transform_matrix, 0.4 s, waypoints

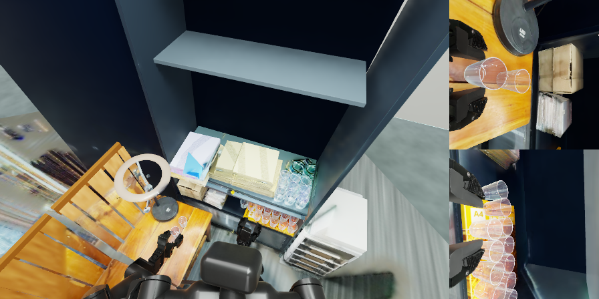R 470 -142 103, 86 -39 -33, -42 -91 -1, 55. L 406 309 37, 81 -22 -55, -26 -97 -1, 46. Camera -48 33 1397, 63 0 -78, 2 -100 2
right matrix: 0.298 -0.417 0.859 0.470 -0.144 -0.909 -0.392 -0.142 0.944 -0.007 -0.330 0.103; gripper: 0.055
left matrix: 0.528 -0.261 0.808 0.406 -0.147 -0.965 -0.215 0.309 0.836 -0.005 -0.548 0.037; gripper: 0.046

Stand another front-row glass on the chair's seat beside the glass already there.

right matrix: 0.310 -0.441 0.843 0.467 -0.150 -0.898 -0.414 -0.152 0.939 0.002 -0.344 0.099; gripper: 0.054
left matrix: 0.527 -0.263 0.808 0.406 -0.146 -0.965 -0.219 0.307 0.837 -0.003 -0.547 0.034; gripper: 0.035
